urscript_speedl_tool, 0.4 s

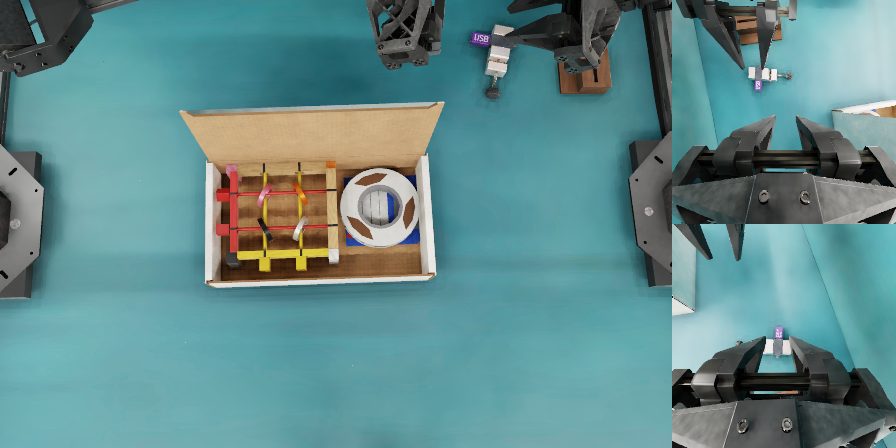R 226 693 408, -75 64 12, 17 1 99, 33. L 111 638 360, 48 87 -7, -13 -1 -99, 29. Camera 766, 0 98 21, 100 0 0

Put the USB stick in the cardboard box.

speedl(in_tool([0.000, 0.000, 0.000, 0.00, 0.00, 0.00]), a=5) # right
rq_move(125) # right
speedl(in_tool([0.003, -0.061, 0.108, -0.02, 0.09, 0.04]), a=5) # left
rq_move(136) # left
